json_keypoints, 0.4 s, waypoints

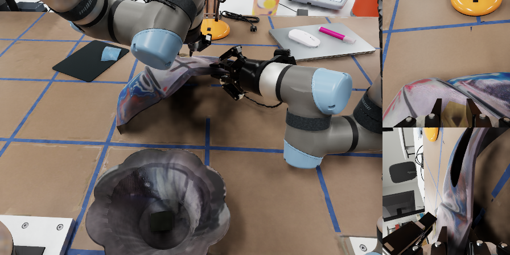R 507 -15 87, 67 66 -34, -33 -15 -93, 22. L 573 71 100, 56 7 -82, -2 -100 -9, 30. Camera -68 11 481, 68 5 -73, 6 -100 -1
{"right": {"points": [426.1, -93.2, 128.0, 513.7, -11.4, 106.1, 499.9, -17.7, 67.1]}, "left": {"points": [505.6, 63.5, 199.0, 572.6, 46.3, 97.8, 573.7, 96.3, 102.5]}}

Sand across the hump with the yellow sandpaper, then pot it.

{"right": {"points": [425.5, -93.8, 126.7, 509.2, -13.6, 94.1, 502.4, -16.7, 75.2]}, "left": {"points": [485.3, 87.8, 197.9, 559.5, 76.1, 103.7, 560.3, 96.8, 104.1]}}
